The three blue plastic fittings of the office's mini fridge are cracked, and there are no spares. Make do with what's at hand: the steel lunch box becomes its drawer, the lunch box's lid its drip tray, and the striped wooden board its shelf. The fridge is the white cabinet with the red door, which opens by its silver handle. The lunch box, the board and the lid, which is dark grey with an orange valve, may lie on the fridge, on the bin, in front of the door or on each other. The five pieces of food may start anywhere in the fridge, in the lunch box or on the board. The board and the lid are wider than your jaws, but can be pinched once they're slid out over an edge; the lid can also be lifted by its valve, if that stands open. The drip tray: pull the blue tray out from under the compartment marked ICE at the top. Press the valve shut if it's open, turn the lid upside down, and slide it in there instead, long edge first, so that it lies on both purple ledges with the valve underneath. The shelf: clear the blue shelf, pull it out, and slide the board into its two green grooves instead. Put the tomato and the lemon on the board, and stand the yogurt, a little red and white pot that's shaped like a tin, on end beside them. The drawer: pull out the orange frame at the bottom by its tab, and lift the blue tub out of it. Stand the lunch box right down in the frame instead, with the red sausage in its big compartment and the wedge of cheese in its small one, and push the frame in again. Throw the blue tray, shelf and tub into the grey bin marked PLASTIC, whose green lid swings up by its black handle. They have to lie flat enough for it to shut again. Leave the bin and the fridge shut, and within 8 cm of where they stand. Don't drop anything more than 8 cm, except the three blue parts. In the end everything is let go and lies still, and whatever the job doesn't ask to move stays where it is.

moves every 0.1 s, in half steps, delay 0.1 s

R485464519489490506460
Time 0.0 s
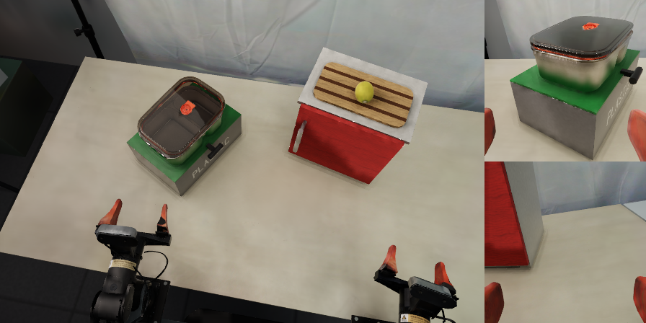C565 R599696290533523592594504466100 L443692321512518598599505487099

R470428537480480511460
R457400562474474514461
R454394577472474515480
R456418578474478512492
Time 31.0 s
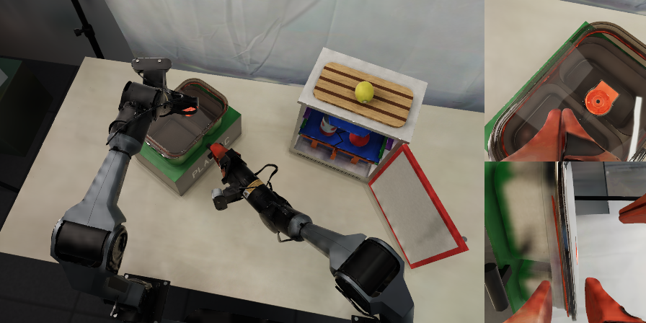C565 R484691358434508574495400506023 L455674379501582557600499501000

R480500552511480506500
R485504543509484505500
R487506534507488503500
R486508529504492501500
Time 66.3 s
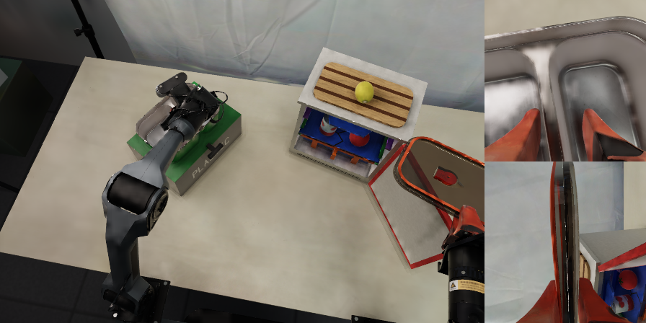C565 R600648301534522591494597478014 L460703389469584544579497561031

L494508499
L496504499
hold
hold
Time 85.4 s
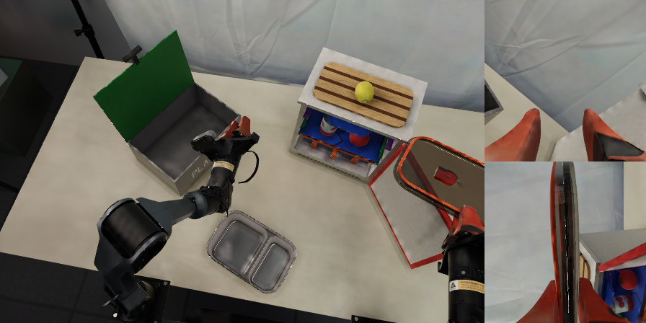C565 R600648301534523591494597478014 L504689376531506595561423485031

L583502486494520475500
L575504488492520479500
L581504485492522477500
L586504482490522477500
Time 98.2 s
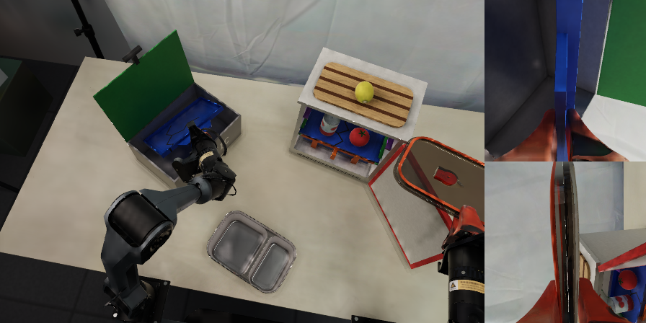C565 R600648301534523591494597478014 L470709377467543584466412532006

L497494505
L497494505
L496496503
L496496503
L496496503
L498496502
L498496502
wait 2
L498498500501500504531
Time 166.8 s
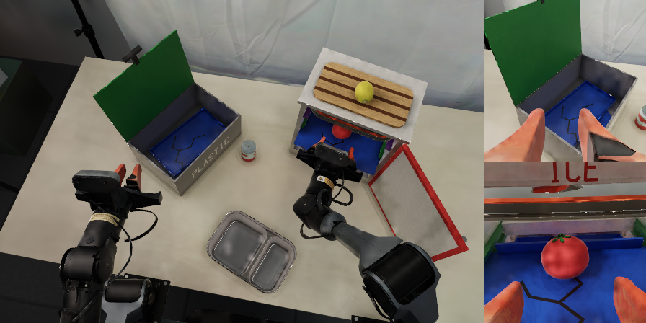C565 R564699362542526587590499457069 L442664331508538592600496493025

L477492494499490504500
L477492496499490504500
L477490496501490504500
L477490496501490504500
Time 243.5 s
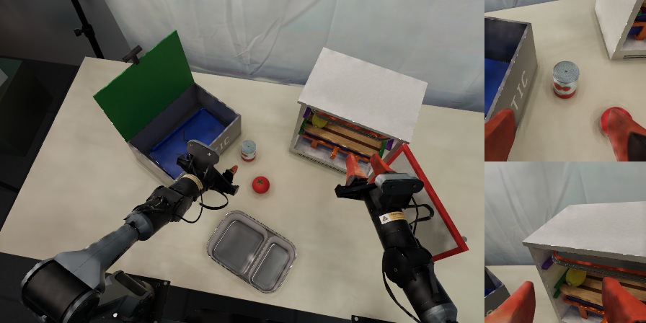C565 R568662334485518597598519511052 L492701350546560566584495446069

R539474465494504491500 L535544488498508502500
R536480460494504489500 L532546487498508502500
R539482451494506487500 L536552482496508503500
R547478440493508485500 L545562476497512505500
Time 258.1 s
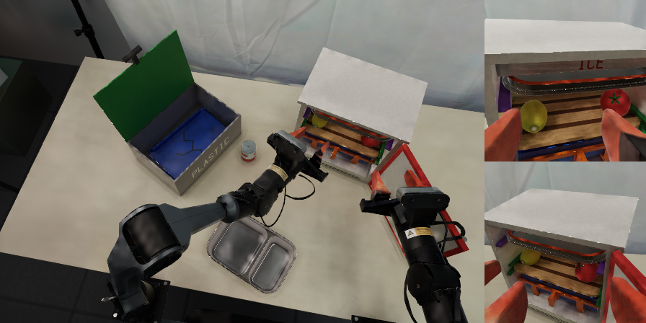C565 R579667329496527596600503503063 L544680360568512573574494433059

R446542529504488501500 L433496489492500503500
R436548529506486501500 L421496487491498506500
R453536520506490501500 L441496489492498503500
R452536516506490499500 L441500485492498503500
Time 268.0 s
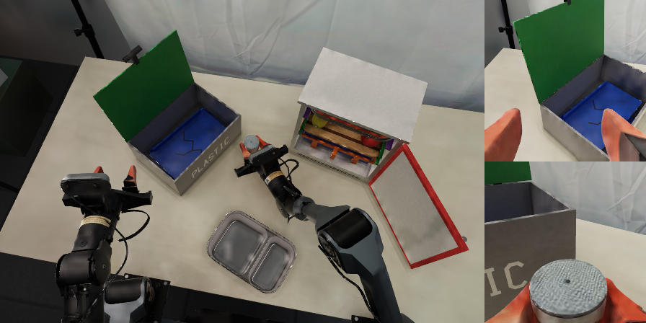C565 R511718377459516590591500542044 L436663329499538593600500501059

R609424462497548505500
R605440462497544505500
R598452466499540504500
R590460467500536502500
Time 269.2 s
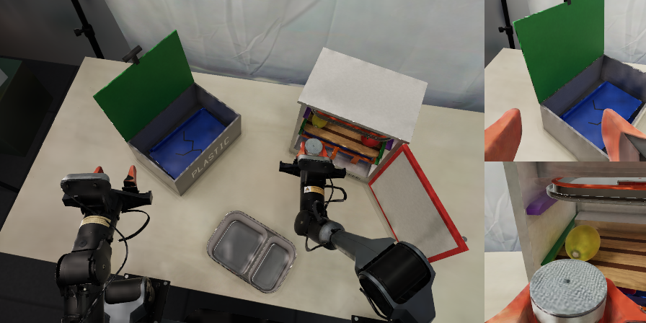C565 R552700362516517597599501484044 L436663329499538593600500501059

R603480485503534495500
R584484517504524497500
R564488544504516497500
R549490561504508499500
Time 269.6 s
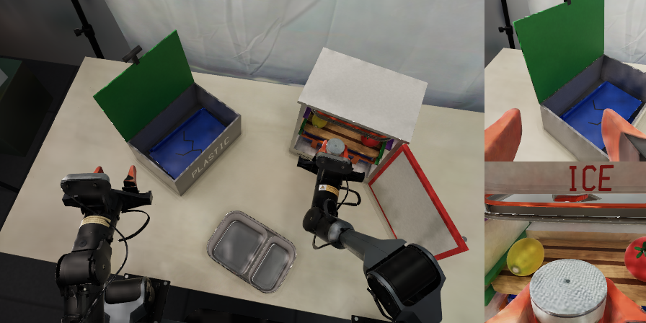C565 R565697363531515594595500469044 L436663329499538593600500501059

R529498554
R520504545
R517506540
R516506536
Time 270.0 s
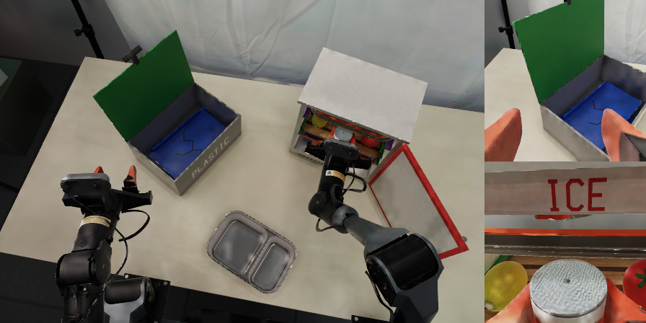C565 R569698372531514594595501468044 L436663329499538593600500501059

R515506530
R512504524
R512504522
R511502520
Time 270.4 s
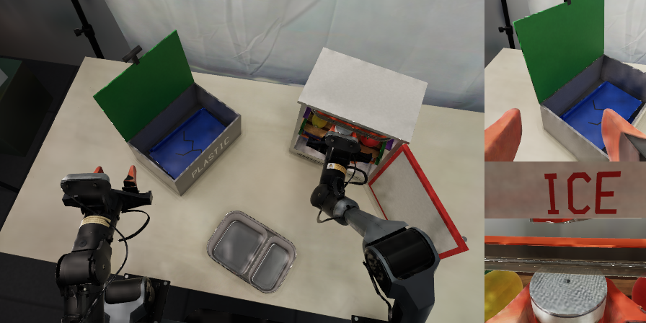C565 R570699376531514594595500469044 L436663329499538593600500501059

R511502520
R511502518
R510502514
R508500509
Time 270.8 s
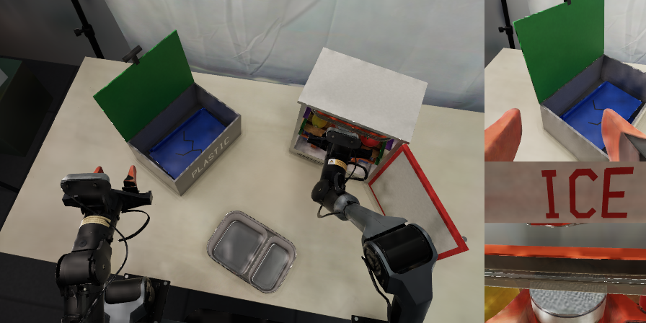C565 R571699378531514594595501469044 L436663329499538593600500501059

R507500505
R507500503
R507500503
R507498503
R506500501
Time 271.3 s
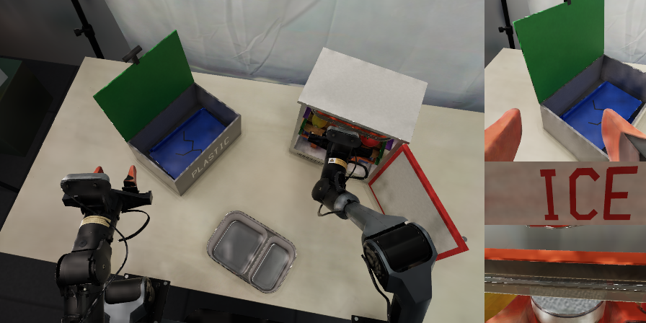C565 R571699379531514594595500469044 L436663329499538593600500501059

hold
hold
R500500500500502500514
R500500500500502500510
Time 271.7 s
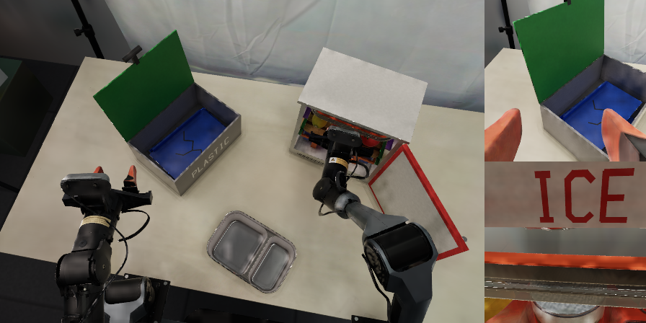C565 R572699379531514594595500469049 L436663329499538593600500501059

hold
hold
hold
hold
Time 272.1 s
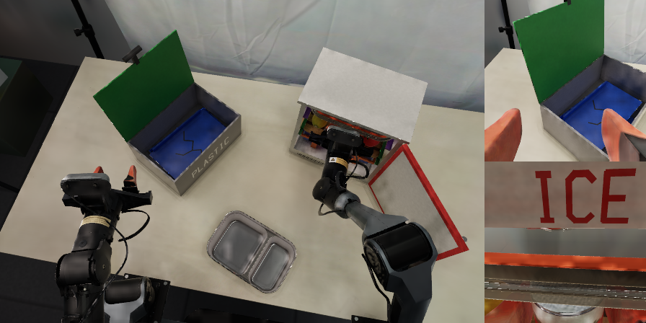C565 R572699379532514594595500468054 L436663329499538593600500501059

hold
hold
hold
hold
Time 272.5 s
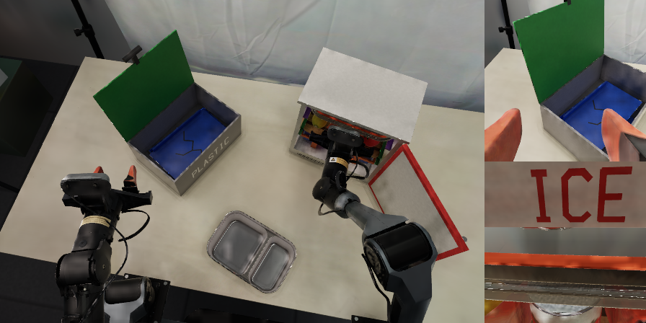C565 R572699379532514594595500468054 L436663329499538593600500501059

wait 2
R491498471
R482496442
R475494419
R482490438
R484498438498502502500
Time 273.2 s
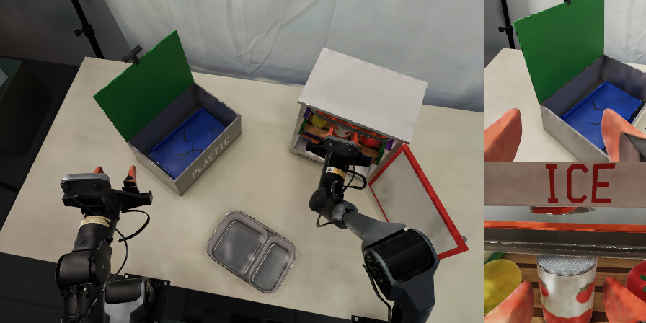C565 R568699370532514594595498468054 L436663329499538593600500501059

R482510430492502503500
R485516421490504504500
R489542447483508507500
R497566472475510510500
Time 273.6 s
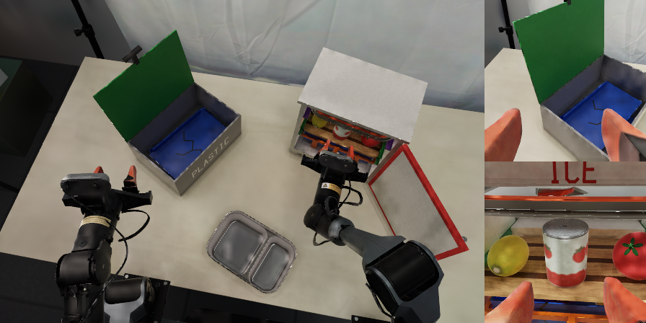C565 R565701360533519592594499467054 L436663329499538593600500501059

R500568490473510510500
R501582506471508511500
R500582514472508513500
R501578518474506512500
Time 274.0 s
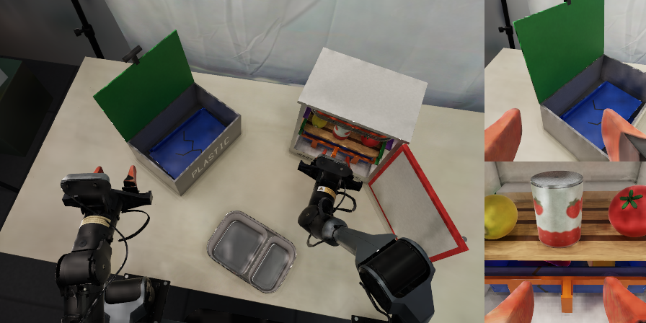C565 R565712360537533587592499461054 L436663329499538593600500501059

R506556511481504509500
R511538518489502506500
R514526524494500503500
R515522528
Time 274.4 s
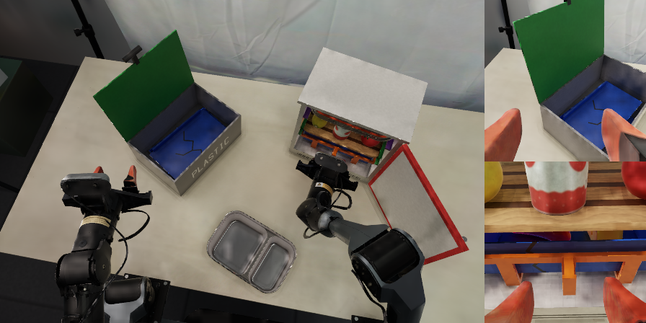C565 R566719362538541583591499458054 L436663329499538593600500501059

R510520525
R508516521
R505514519
R505512517
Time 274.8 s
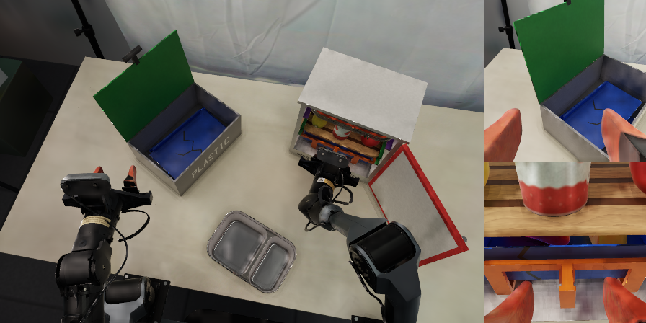C565 R568722366539541583591498459054 L436663329499538593600500501059

R507512517
R507512517
R504510513
R501508508
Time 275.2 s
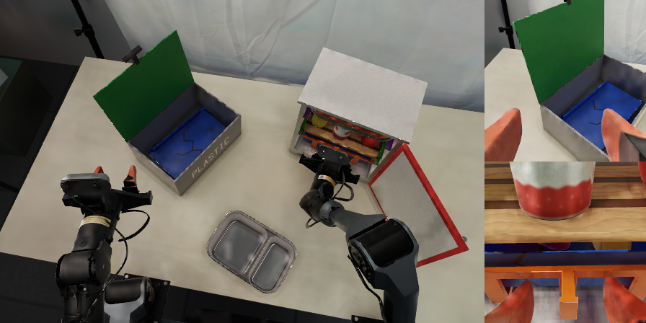C565 R569723368539541583591498459054 L436663329499538593600500501059

R501506504
R500504502
R500504502
R500504502
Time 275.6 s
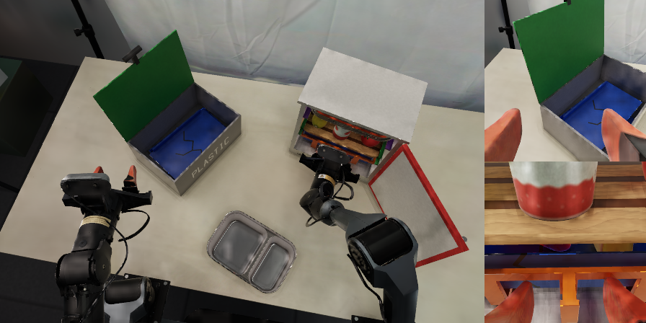C565 R569723368538541583591498459054 L436663329499538593600500501059

hold
hold
hold
hold
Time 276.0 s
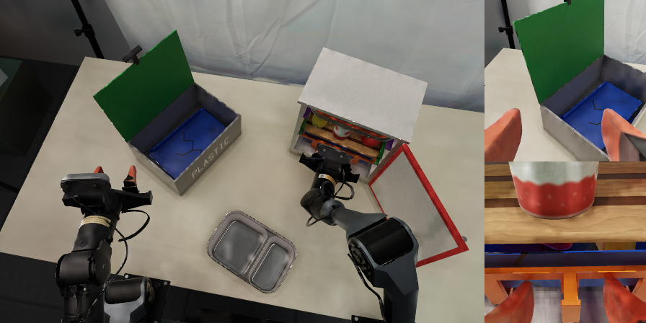C565 R569724369537542583591499459054 L436663329499538593600500501059

hold
R502500500500502500495
R502500500500502500495
R502500500500500500490
R502500500500502500490
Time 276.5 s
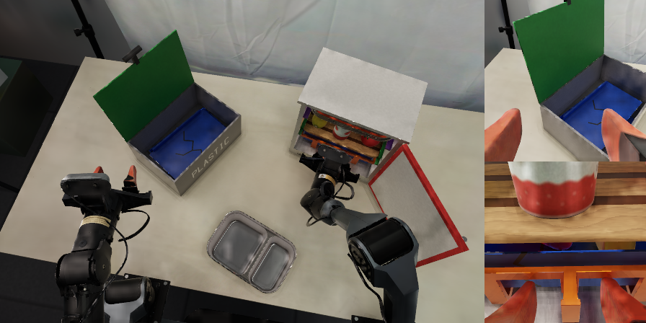C565 R569724369537542583591499459046 L436663329499538593600500501059

R500500500500502500490
R500500500500500500490
R500498500500500500490
R500498500500500500490
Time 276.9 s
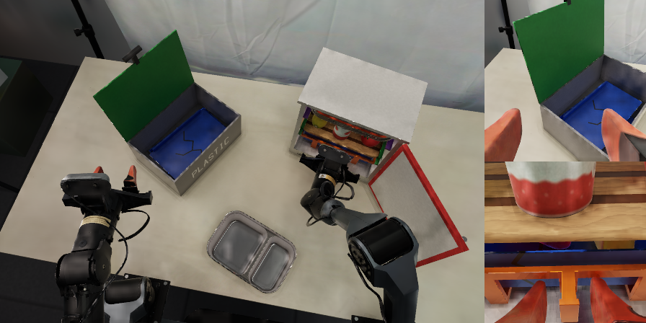C565 R569724368538542582591499459030 L436663329499538593600500501059

R500498502500500500490
R498498500500500500490
R498498500500500500490
R498498502500500500491
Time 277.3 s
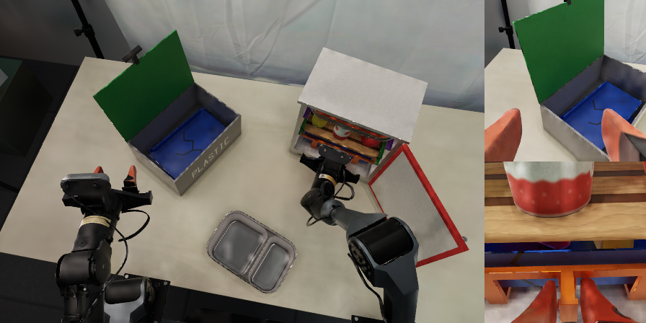C565 R569724368538542582591499458015 L436663329499538593600500501059

R498498502500500500493
R498498500500500500494
R500498500500500500495
R500498502500500500495
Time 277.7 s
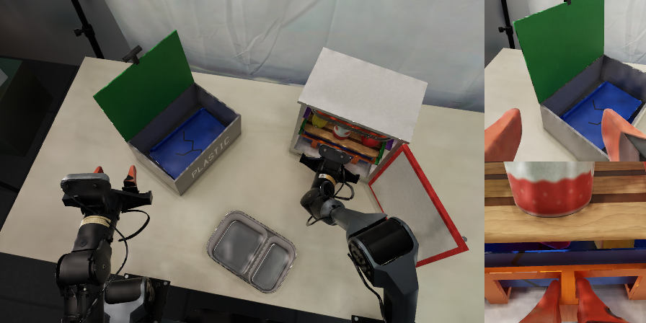C565 R569724368538542582591499458012 L436663329499538593600500501059

R488500474500500500505
R475500445
R473502437
R469502424
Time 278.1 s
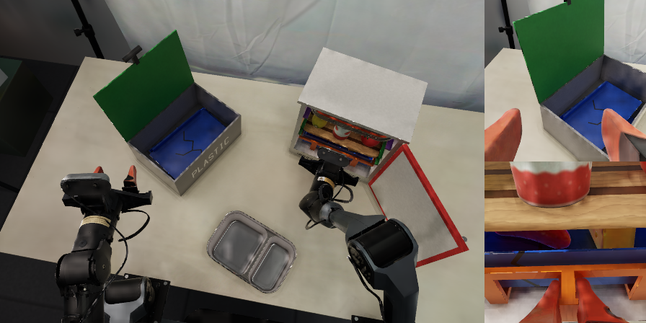C565 R567724364538542582591499458012 L436663329499538593600500501059

R466502418
R470502426
R469502424
R468502418
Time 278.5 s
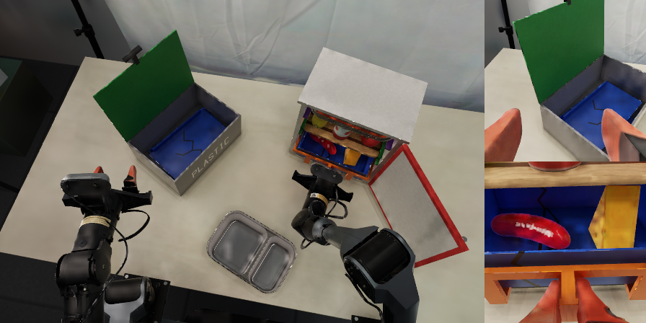C565 R562724353538542582591499458012 L436663329499538593600500501059

R470502426498500500500
R469502424
R472502426
R472502428
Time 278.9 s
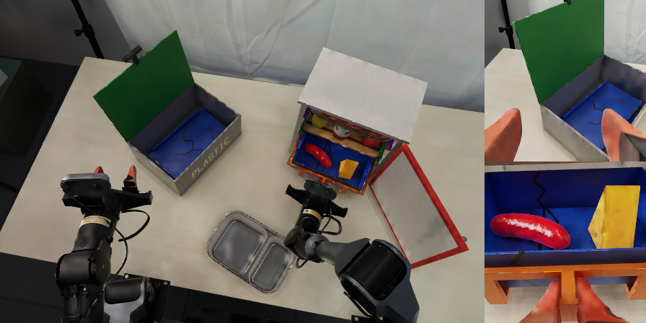C565 R557724342538542582591499458012 L436663329499538593600500501059

R481502448
R485502456
R487502458
R487502458
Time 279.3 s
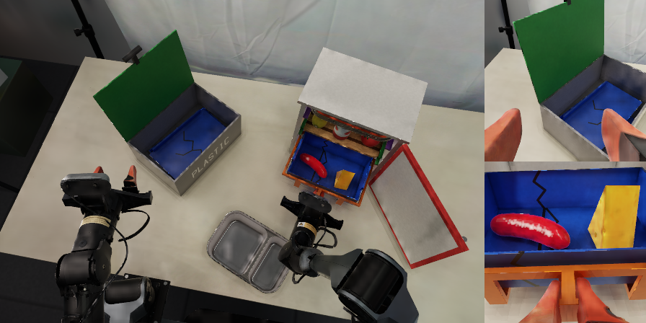C565 R554724335539542582591499458012 L436663329499538593600500501059

R488502463
R491502467
R493502471
R493502473
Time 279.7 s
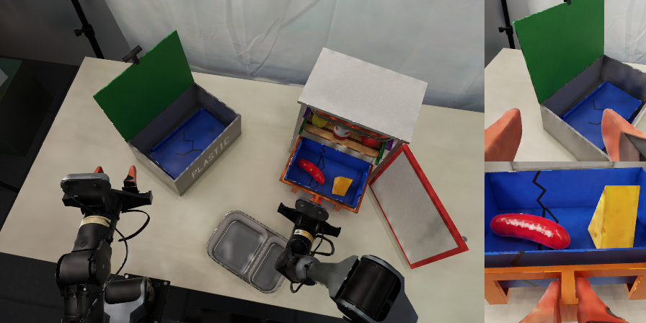C565 R552724331539542582591499458012 L436663329499538593600500501059

R493502473
R493502473
R496502478
R499500484
